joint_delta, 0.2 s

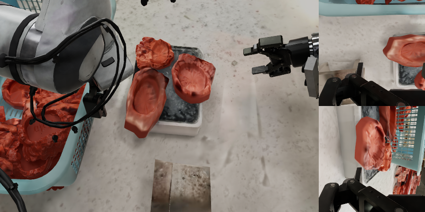R joints -14 22 -7 -114 65 101 -46, 588 -291 206, 16 87 -47, 10 46 88, 88. L joints -6 -15 -20 -125 -5 111 81, 430 86 337, 0 0 -100, 97 -26 0, 88. Camera 77 -4 954, 46 -3 -89, -7 -100 0

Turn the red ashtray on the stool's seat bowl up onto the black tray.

done
